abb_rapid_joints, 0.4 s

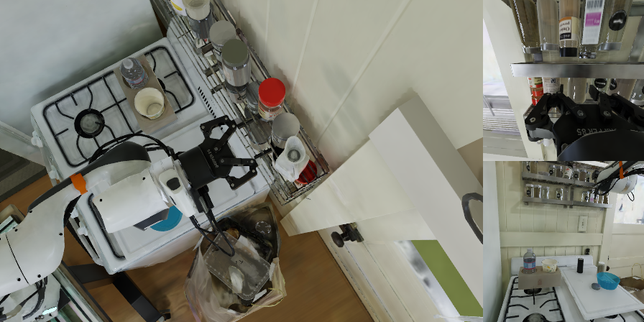R joints -10 5 -4 -102 3 198 -3, 746 -190 666, 97 -25 2, 25 97 1, 64. Camera 582 -327 1650, 10 12 -99, 75 -67 -1
MoveAbsJ [-9.5,5.4,-4.5,-101.8,3.1,198.1,-2.7], vmax, fine, tool0;
g_MoveTo 64.1;

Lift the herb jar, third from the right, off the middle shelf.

MoveAbsJ [-10.2,5.5,-4.1,-101.2,1.3,196.8,-1.5], vmax, fine, tool0;
g_MoveTo 63.5;
